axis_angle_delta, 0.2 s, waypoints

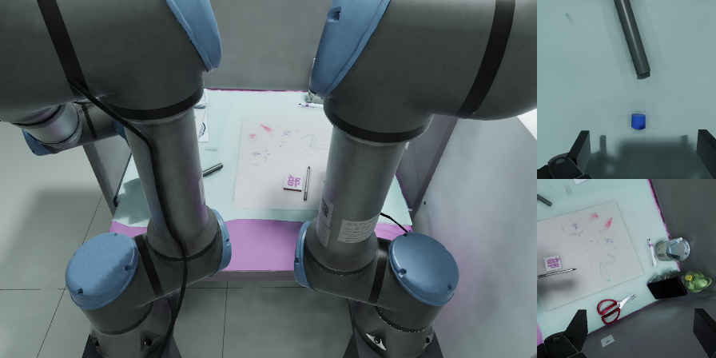R 514 -215 552, 32 14 -94, 90 -36 25, 88. L 384 271 62, 5 -13 -99, -94 -35 0, 88. Camera -335 6 756, 71 -2 -70, -1 -100 1

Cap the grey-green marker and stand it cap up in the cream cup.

right position: 3.1 3.7 -5.7; rotation: 0.24 0.27 0.93 8.3
left position: 0.0 0.0 0.0; rotation: -0.05 -0.05 -1.00 0.1
